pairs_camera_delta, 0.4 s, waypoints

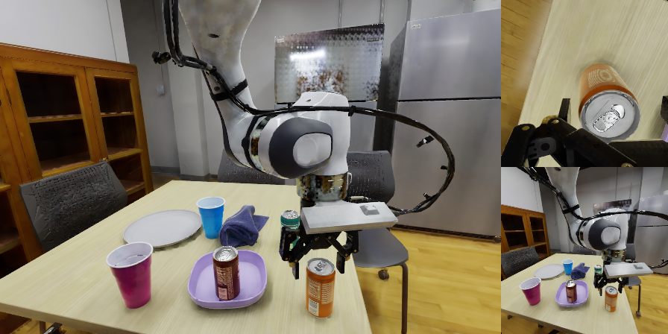R 134 213 485, 4 97 24, -99 7 -12, 88. Camera 427, -4 -97 -26

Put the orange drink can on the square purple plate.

position x=+7 y=+2 z=+7 rotation rx=+0.6 ry=-0.2 rz=+0.1 grip=-54
